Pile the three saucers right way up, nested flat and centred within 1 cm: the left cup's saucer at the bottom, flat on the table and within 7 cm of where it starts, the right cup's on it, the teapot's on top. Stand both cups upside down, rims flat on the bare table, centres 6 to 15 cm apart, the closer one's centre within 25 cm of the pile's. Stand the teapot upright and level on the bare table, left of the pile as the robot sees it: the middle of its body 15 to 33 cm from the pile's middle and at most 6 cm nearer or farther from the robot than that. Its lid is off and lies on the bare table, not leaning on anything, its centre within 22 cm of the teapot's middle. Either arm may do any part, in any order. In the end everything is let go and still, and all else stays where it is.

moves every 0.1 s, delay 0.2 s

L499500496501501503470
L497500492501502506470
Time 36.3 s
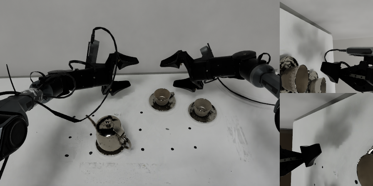C546 R521622390417542536548587509100 L495617390588525540529404496100

L494499482503504513482
L491495475505505519500
L487493464507508528500
L484493456508510534500
L483494450509511538500
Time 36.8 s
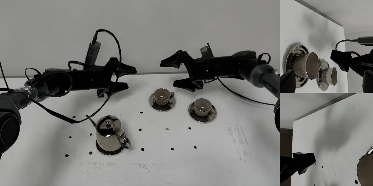C546 R521622390417542536548587509100 L492618382584541535546411492070

L483495446509512540500
L483497445509512541500
L481497446508512541500
L481497448508511540500
L479496451509510539500
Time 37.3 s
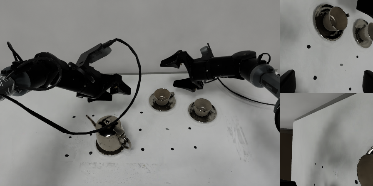C546 R521622390417542536548587509100 L485617359557577527581450471070

L482496458508508534500
L484496464507507529500
L488496475505504521500
L491497482503503515500
L495498490502501508500
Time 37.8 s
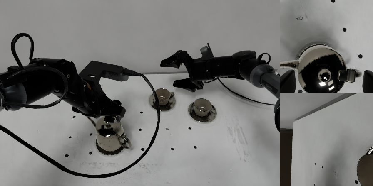C546 R521622390417542536548587509100 L477616342521593530590494456070

L498498495501500503500
L500498497
L501498498
L501498499
L502498499
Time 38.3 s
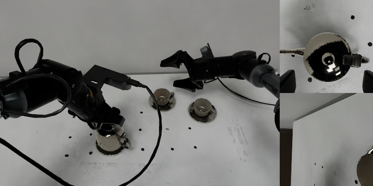C546 R521622390417542536548587509100 L476616340515594531589501455070

L502498499
L501498499
hold
hold
hold
hold
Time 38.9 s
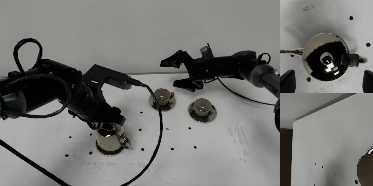C546 R521622390417542536548587509100 L476615340515594531589500455070

L500503501499500501466
L501505503497500502466
L501510506495500503479
L502514509494500504500
L503518510494501504500
L502521511494501504500
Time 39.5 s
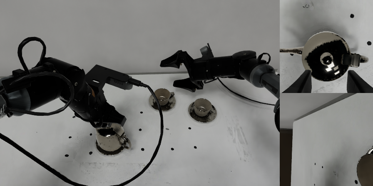C546 R521622390417542536548587509100 L477617340513595527589501455036

L502519510495501503500
L501517509496500502500
L500512507
L499508507
L499504506
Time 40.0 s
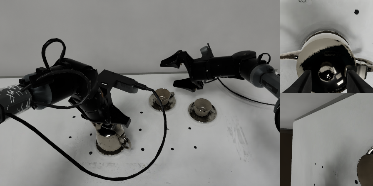C546 R521622390417542536548587509100 L478624343509597521589501455036

L499502506
L499501505
L499501505
L499501505
L499501504
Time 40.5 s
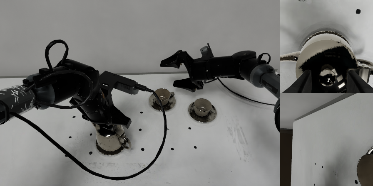C546 R521622390417542536548587509100 L478625343509597520589501455036

L499501502
hold
hold
hold
hold
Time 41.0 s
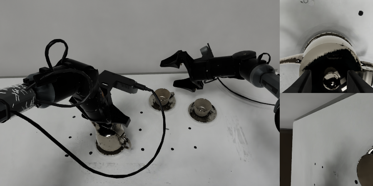C546 R521622390417542536548587509100 L477625344509597521589501455036

L501500500500500500464
L501500500500500500463
L501500500500500500478
L501500500501500500485
L501500500500500500485
L501500500500500500485
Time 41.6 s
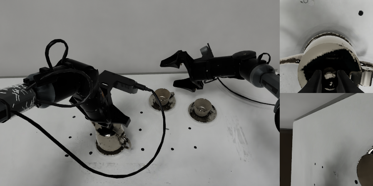C546 R521622390417542536548587509100 L477625344509597521589501455016

L500498500
L500496500
L499492500
L497488499
L488482498500497500490
L479476497500495500490
L465474497501491500490
L453476497500489500490
L448491495499487500490
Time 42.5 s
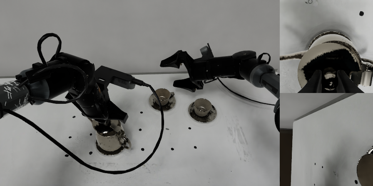C546 R521622390417542536548587509100 L473619344509597522591501458016

L447506494499487500490
L456528493499489500490
L465543496500491500490
L476552498501493499490
L482557499501495499490
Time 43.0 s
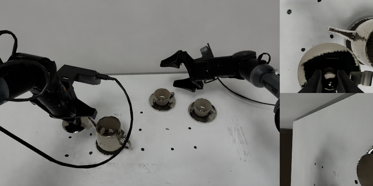C546 R521622390417542536548587509100 L454624343504597522596502474016

L487553499501496500490
L490547499500497500490
L494533500
L496524500
L497515500
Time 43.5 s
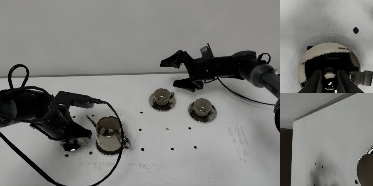C546 R521622390417542536548587509100 L449644342504597522597501478016

L497510499
L497506498
L497504497
L497503497
L497503497
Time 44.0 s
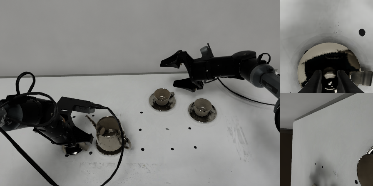C546 R521622390417542536548587509100 L449647343504597523598501478016

L497503497
L497503497
L497502498
L498501499
hold
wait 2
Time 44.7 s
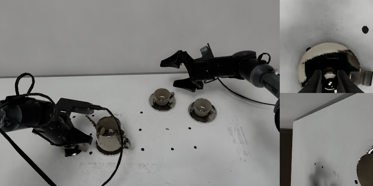C546 R521622390417542536548587509100 L448648342504597522598501479016

hold
L500500500500500500540
L500500500500500500540
L500500500500500500540
L500500500500500500540
L500500500500500500540
L500500500500500500528
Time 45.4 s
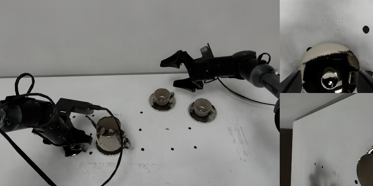C546 R521622390417542536548587509100 L448648342504597523598501479071

L500500500500500500511
hold
hold
hold
hold
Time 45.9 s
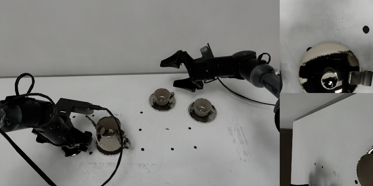C546 R521622390417542536548587509100 L448648342504597523598501479099

L500497500
L500494500
L501483500
L502473499500499500500
L506456500501497500500
L509443501502496500500
L516434500502494500500
L520430498501493500500
L528440496501488500500
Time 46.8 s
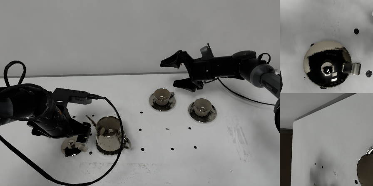C546 R521622390417542536548587509100 L450632342502597524599501484099

L535451494502485500500
L544473493503480500500
L550488492503477500500
L549503493503476500500
L545513493502478501500
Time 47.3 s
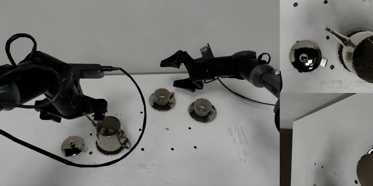C546 R521622390417542536548587509100 L466616342497596528600502505099

L533512495502483501500
L523508497502487501500
L512501499501493500500
L505498499501496500500
L502496499
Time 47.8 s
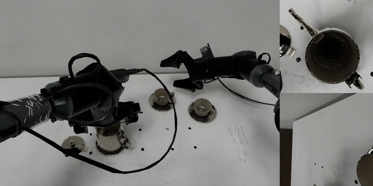C546 R521622390417542536548587509100 L479621340490595528596502527099

L501497499
L501497499
L501497499
L501497499
L501497500
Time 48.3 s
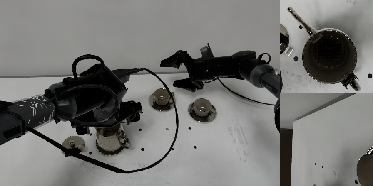C546 R521622390417542536548587509100 L479621340490595529596502529099

hold
hold
hold
hold
L500503501
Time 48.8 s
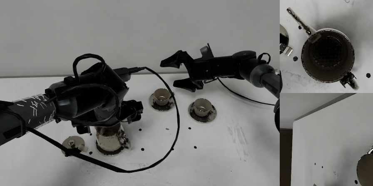C546 R521622390417542536548587509100 L480620340489595529596502528099

L499505502
L498512504
L497518505
L496525508
L495530509499499500500
L495531510
L494529509500498500500
L495524508
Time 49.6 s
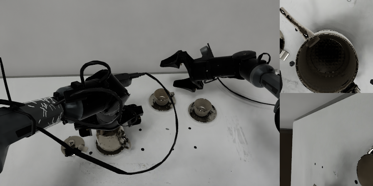C546 R521622390417542536548587509100 L479628343489595528596503528099

L495519506
L497514504
L497511503
L497508502
L497506501
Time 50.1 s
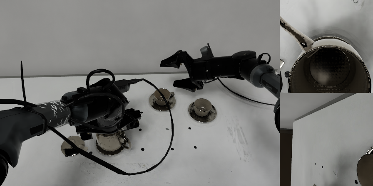C546 R521622390417542536548587509100 L478635345488595529595503530099

L497505500
L497505500
L497505500
L498504500
L499502500
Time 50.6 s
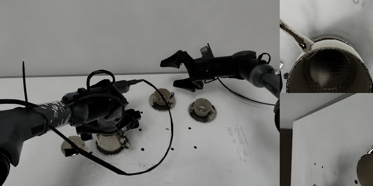C546 R521622390417542536548587509100 L478635345488595529595503530099

hold
hold
hold
L500500500500500500460
L500501500500500500460
L500500500500500500460
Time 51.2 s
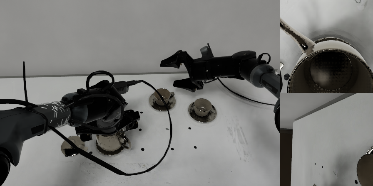C546 R521622390417542536548587509100 L477636345488595529595503530086

L500500500500500500460
L500500500500500500460
L500500500500500500460
L499499500
L500497500
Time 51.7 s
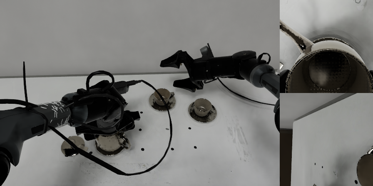C546 R521622390417542536548587509100 L478636345488595529595503530079

R500501499501498498484 L499493501
R500502499503497496484 L499489502
R500504497507492491491 L495485511500503500490
R500505495510488487500 L492481521500504500490
R500507492515482480500 L487480537500507499490
R499509490518478476500 L483482548501509499490
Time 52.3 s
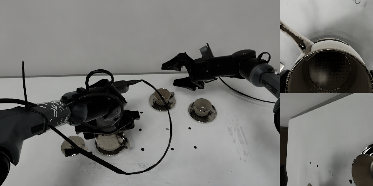C546 R522624390418546534554583515084 L476635347488595528596504528079

R498511489520475473500 L478486559501512499490
R498513488521474471500 L476488565501514499490
R499514488521473471500 L477491562501514499490
R500514489521473470500 L480493556501513499490
R501512490521474471500 L485498542501510499490
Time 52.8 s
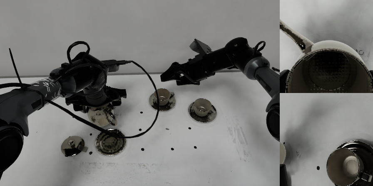C546 R523628388429567524567552553084 L466633370492596528599504515079

R502512490521475471500 L492500532501508498490
R502507492519478475500 L499501519501506498490
R501502495517481479500 L502501511501504498490
R501498499513486485500 L504498505502503498490
R501496501510490490500 L504499503
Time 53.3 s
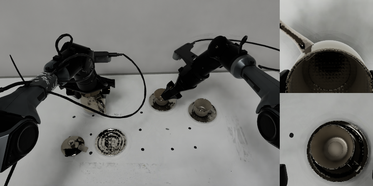C546 R524634383449584521555513582084 L460637382495596528600504505079

R501495502507494494500 L504499502
R500494502505497497500 L504498501
R499493502504499499500 L504498501
R498492502503499500500 L504498501
R498491502 L504498501
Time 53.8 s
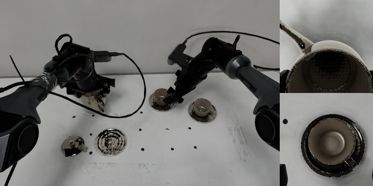C546 R525635383455586522549503587084 L460637383495596529600503505079

R498491502 L504498501
R498492502 L503499501
R499494501 L503499500
R499497501 L502499500
hold
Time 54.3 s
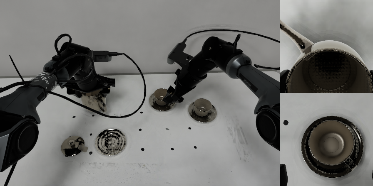C546 R524633383454586523548502588084 L460637383497596529600502504079

hold
hold
R498503502500501500491 L501499500500499500521
R496505503500501500491 L501499500500500500521
R492511506500502500495 L501499500500500500518
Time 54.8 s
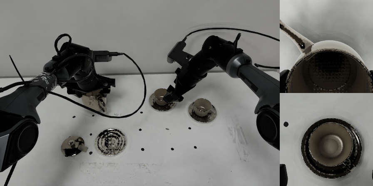C546 R524633384454586524548501588081 L461637383497595529600502504081

R490518507499503500500
R487526508498503499500 L500497499
R486530508497503499500 L500495499
R488527507497503500500 L499489497
R491524504497502500500 L499483495
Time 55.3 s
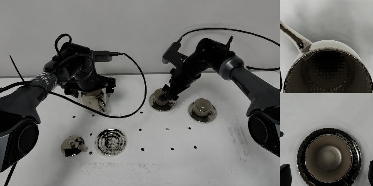C546 R519637387455585527549499587076 L461637383497596529600502504099

R495519501497502500500 L499475492
R498515499497501499500 L499472489
R499511498497501499500 L498474489
R500509498497501499500 L498477489
R501508497497501500500 L498483491
